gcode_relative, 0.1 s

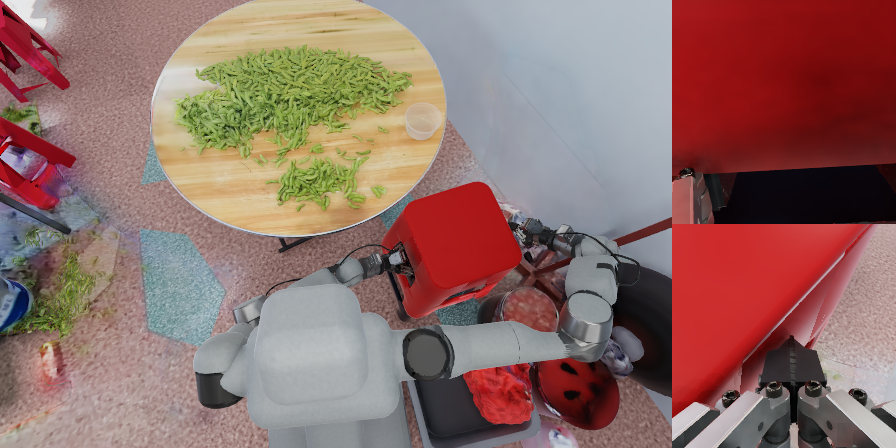R 399 -650 735, 60 42 -68, 73 -64 25, 0. L 347 -365 597, 20 -91 -37, -98 -22 0, 70. Camera -6 -40 1935, 36 -2 -93, -9 -100 -1

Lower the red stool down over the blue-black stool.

T1 G91 G1 X0.6 Y0.2 Z0.3
T2 G91 G1 X0.4 Y0.1 Z-0.5 A-0.1 B0.2 C-0.1 S69.5
